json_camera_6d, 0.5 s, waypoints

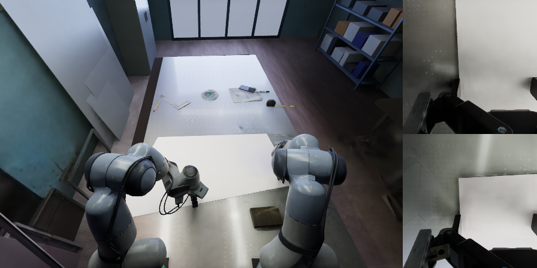R 545 292 1235, -5 69 72, -98 9 -15, 88. L -48 390 1149, 1 63 78, -20 -76 62, 88. Camera 1109, -1 -68 -73
{"right": {"position": [0.545, 0.292, 1.235], "rotation": [0.168, 0.716, -0.678, -0.985, 0.089, -0.150], "gripper": 0.088}, "left": {"position": [-0.048, 0.390, 1.149], "rotation": [-0.979, 0.165, -0.121, -0.205, -0.761, 0.615], "gripper": 0.088}}

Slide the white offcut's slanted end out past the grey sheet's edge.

{"right": {"position": [0.527, 0.297, 1.231], "rotation": [0.160, 0.719, -0.676, -0.986, 0.078, -0.150], "gripper": 0.088}, "left": {"position": [-0.059, 0.387, 1.152], "rotation": [-0.981, 0.148, -0.122, -0.192, -0.761, 0.619], "gripper": 0.088}}
